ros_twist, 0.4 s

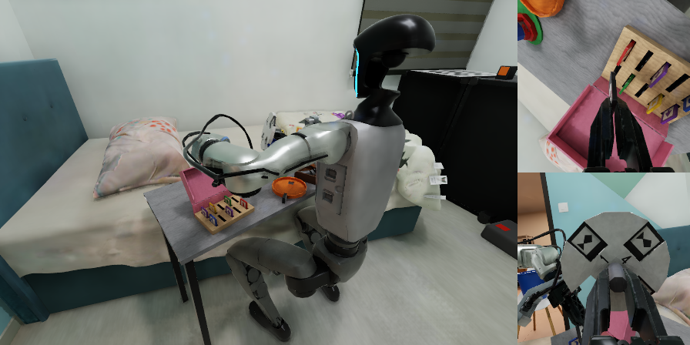R 234 69 325, 45 73 52, 88 -45 -14, 15. L 229 222 209, 31 -40 -86, -38 78 -50, 4. Camera -272 501 563, 70 -51 -49, -59 -81 0

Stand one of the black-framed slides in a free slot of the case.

right_twist: {linear: {x: 0.000, y: 0.000, z: 0.000}, angular: {x: 0.00, y: 0.00, z: 0.00}}
right_gripper: {position: 0.000}
left_twist: {linear: {x: 0.011, y: 0.016, z: -0.012}, angular: {x: 0.37, y: -0.04, z: -0.17}}
left_gripper: {position: 0.000}
